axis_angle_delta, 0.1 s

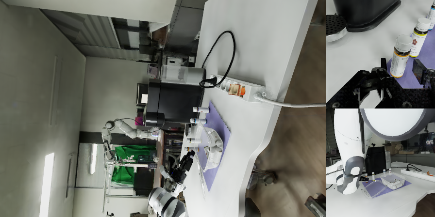R 769 145 40, 47 -76 -45, -85 -53 1, 46. Camera 26 -475 310, 89 45 -10, -6 -11 -99

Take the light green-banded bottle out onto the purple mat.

position: -0.2 0.2 0.1; rotation: 0.75 -0.19 0.63 0.5; gripper: 4.5
